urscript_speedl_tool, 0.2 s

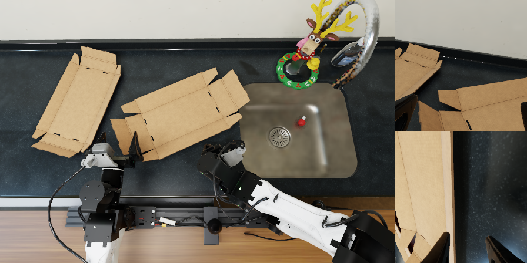R 26 715 132, -31 71 63, 33 70 -64, 32. L -240 612 152, 3 8 100, 100 -7 -3, 96. Camera 780, -1 96 26, 100 1 0

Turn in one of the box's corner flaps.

speedl(in_tool([-0.005, 0.003, -0.001, 0.00, 0.00, 0.00]), a=5) # right
rq_move(168) # right
speedl(in_tool([0.000, 0.000, 0.000, 0.00, 0.00, 0.00]), a=5) # left
rq_move(0) # left
